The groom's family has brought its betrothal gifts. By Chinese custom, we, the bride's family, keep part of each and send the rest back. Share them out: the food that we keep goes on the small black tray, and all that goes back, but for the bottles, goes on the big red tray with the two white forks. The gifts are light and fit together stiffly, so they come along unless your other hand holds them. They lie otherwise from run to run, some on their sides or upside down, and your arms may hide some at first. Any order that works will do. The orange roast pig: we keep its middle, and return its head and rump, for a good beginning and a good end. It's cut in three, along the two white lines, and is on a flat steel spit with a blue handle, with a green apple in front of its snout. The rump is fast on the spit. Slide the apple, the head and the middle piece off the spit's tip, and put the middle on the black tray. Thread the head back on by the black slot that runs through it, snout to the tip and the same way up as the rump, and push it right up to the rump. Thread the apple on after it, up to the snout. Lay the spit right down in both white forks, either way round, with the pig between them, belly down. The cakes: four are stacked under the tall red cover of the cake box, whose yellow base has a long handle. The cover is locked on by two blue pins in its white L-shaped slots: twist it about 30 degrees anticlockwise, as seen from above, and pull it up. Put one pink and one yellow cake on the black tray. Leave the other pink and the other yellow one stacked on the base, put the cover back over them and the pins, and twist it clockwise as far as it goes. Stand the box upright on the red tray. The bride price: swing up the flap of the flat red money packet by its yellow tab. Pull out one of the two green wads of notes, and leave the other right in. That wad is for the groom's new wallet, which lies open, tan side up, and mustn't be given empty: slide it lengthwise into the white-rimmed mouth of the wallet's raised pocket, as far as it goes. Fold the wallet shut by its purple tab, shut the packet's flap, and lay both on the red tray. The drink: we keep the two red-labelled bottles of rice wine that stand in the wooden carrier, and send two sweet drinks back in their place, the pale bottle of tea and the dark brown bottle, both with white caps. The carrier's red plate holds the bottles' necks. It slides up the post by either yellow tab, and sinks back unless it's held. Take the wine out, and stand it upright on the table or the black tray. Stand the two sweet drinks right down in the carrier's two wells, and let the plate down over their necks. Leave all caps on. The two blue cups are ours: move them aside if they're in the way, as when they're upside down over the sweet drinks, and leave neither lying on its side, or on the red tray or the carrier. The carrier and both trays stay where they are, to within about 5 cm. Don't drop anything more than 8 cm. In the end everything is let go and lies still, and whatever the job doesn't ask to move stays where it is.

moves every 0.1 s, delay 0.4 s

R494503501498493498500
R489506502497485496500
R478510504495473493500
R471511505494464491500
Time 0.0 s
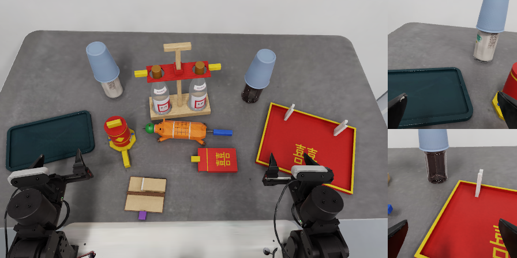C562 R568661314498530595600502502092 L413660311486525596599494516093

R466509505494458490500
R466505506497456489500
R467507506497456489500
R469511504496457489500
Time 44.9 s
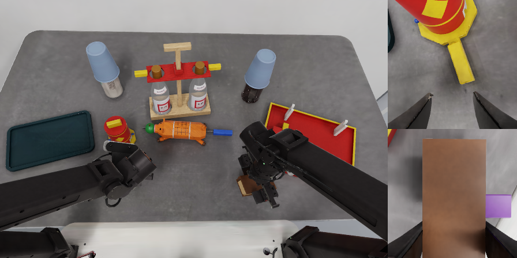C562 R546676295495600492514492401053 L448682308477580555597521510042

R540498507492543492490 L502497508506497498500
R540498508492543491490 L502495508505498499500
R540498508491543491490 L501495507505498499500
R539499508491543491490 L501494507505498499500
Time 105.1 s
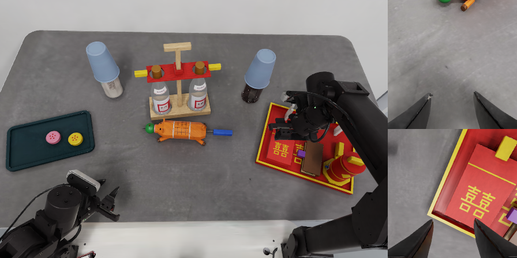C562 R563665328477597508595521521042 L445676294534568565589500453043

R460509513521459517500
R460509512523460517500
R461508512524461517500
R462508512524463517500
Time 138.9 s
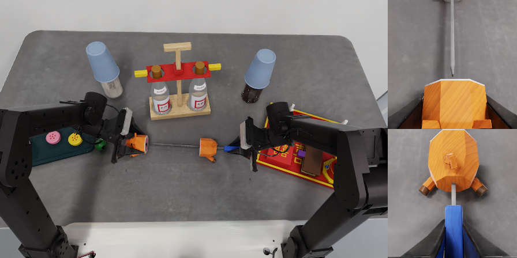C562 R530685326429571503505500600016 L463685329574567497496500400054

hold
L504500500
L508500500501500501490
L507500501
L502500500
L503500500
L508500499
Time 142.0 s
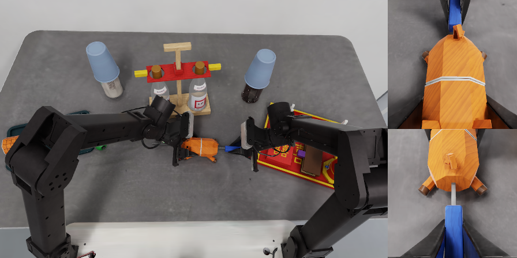C562 R531685326430571504505500600016 L506685327573568497497499400054

R498500500
R498500500
R498500500
R498500500
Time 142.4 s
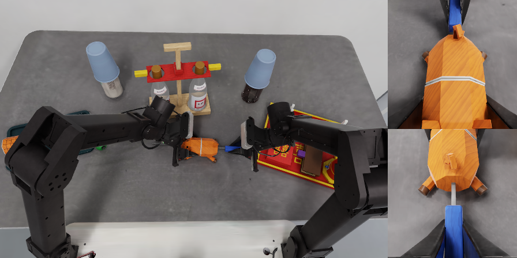C562 R531685326430571504505500600016 L506685327573568498497500400054

R498500500
R498500500
R498500500
R498500500
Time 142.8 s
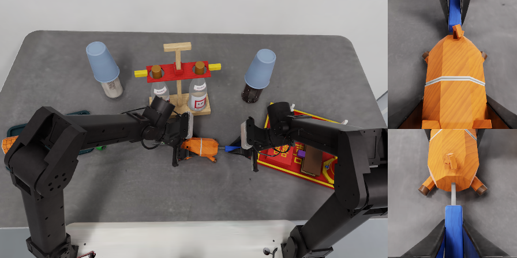C562 R531685326430571504505500600016 L506685327574568498497501400054

R498500500
R498500500
R498500500
R498500500 L500500500500501500523
R498500500 L500500500500501500523
R498500500 L499500500499500500519
L498500503
L487490504
L475480504
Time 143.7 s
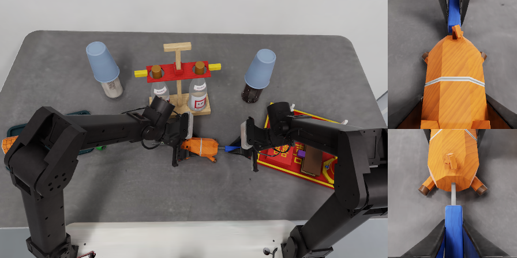C562 R531685326430571504505500600016 L506684326574567497495500400073

L460473498501500501495
L452475491500500501495
L441479485500503503486
L435481484501506504489
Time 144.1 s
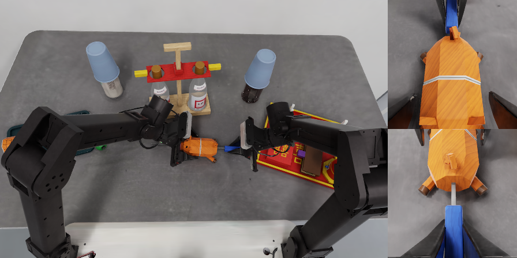C562 R531685326430571503505500600016 L502681327574567497496500400075

L429486485503515510484
L427491487505523515489
L425497491506528518492
L423504494506530520500
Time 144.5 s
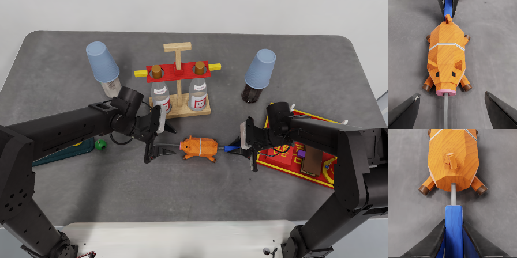C562 R530685326430571503505500600016 L481671324573568497495502400061

L424511501505531520500
L425515507505531520500
L436520511504527518500
L445521513504524516500
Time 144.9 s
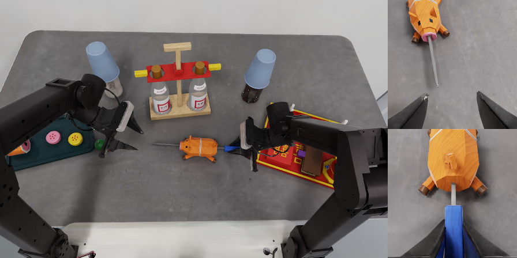C562 R530685326430571503505500600016 L455668324557581485467506406049

L463517511501516510500
L474513507499508505500
L487506500498503502500
L493503496497502502500
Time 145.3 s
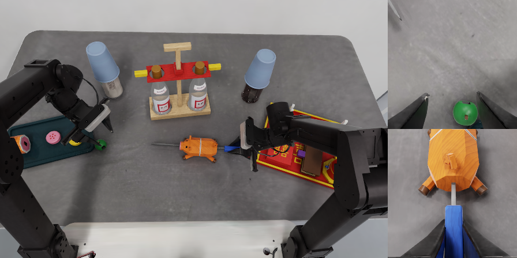C562 R530685326430571503505500600016 L432674329533592478438504422049

L496501496498501502500
L497501495497501502500
L497501495497501502500
L497501495497501502500
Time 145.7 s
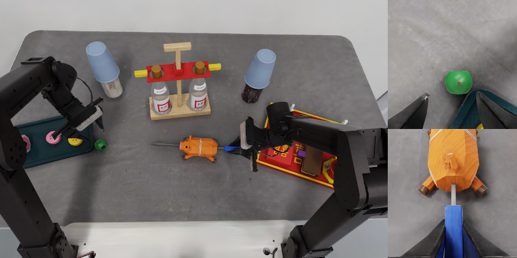C562 R530685326430571503505500600016 L426677332529593478433503426049

L498501496
L498500497
hold
hold
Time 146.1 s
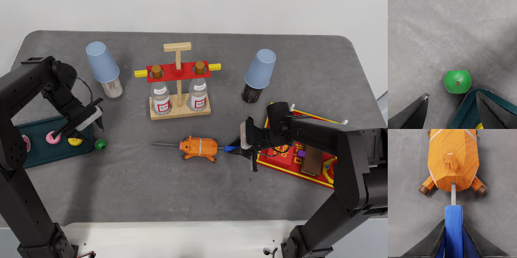C562 R530685326430571503505500600016 L426677332528593476433502426049

hold
hold
L503510498
L506519496
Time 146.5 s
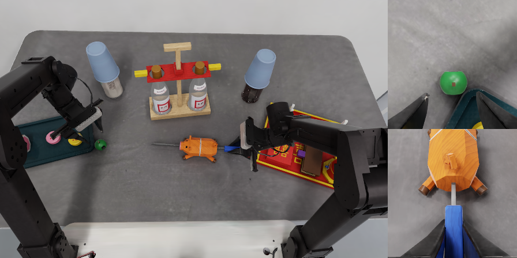C562 R530685326430571503505500600016 L425677331528593475432500426049

L508525495
L509525496501498500500
L506518499
L505511501
L503504501501499500460
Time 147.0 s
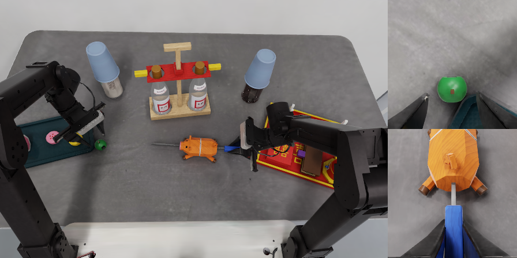C562 R530685326430571503505500600016 L427682329527593474431500427049

L503502500501499500460
L502501500501499499464
L501501501501499499465
L501501501500499499465
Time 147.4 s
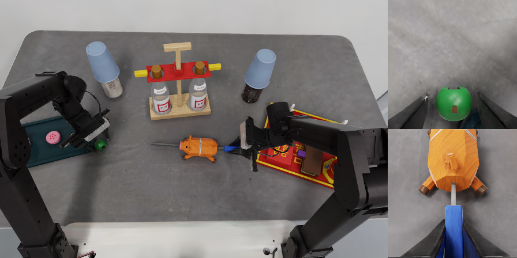C562 R530685326430571503505500600016 L428687328527593475432500426035

hold
L509497500500495499490
L516492500500490499490
L535491501501480499490
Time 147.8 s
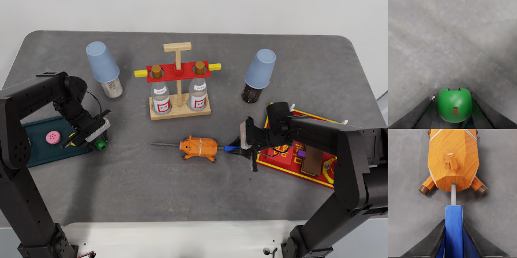C562 R530685326430571503505500600016 L428687328527593475432500426035

L548491502501471499490
L556493503501465499490
L555493504501463499490
L550493505501465499490
L546493506501469498490
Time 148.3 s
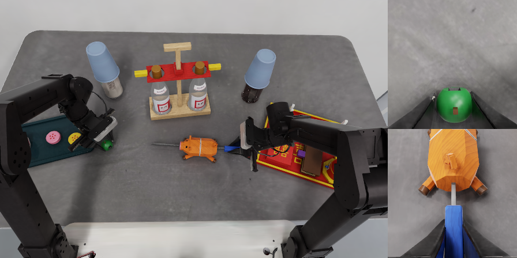C562 R530685326430571503505500600016 L439685328531593481448500414035

L533494506501479498490
L522495505501489499490
L509496505501495500490
L504496505
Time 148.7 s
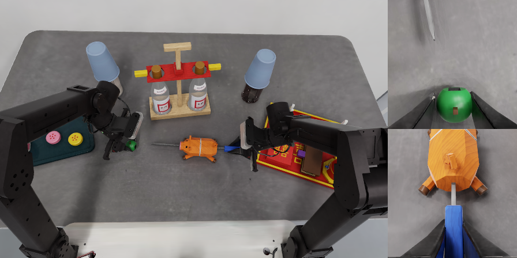C562 R530685326430571503505500600016 L457684327535594494486499401035

L501496505
L501497505
L500497504
L501497504
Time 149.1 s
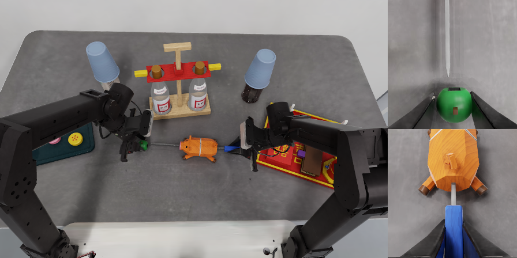C562 R530685326430571503505500600016 L463684328536593497495498400035

L501498503
L501498503
L500499502
hold
hold
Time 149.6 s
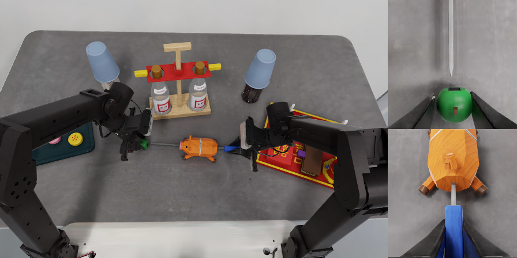C562 R530685326430571503505500600016 L463683328535594498496499400035

hold
L504500501
L507500501500500499490
L506500501
L503502499
L507502498
L512502498
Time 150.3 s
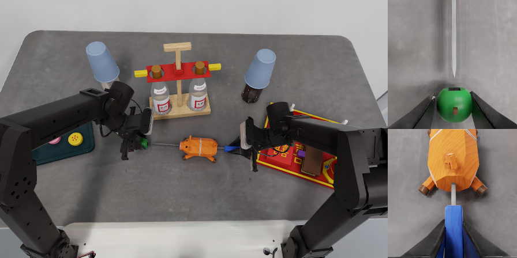C562 R530685326430571503505500600016 L464683329536593499495500400035

L515502498
L514502499
L518502499
L523502498
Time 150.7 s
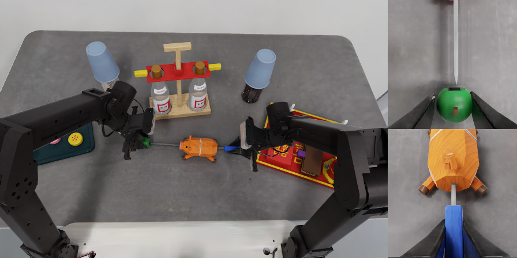C562 R530685326430571503505500600016 L466683329536593499495500400035

L530501498
L536500497
L537500497
L535501498
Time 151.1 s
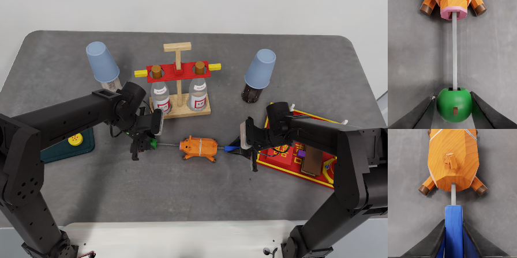C562 R530685326430571503505500600016 L472683329535594499495500400035

L528501498
L522501498
L518501499499500498490
L517501499
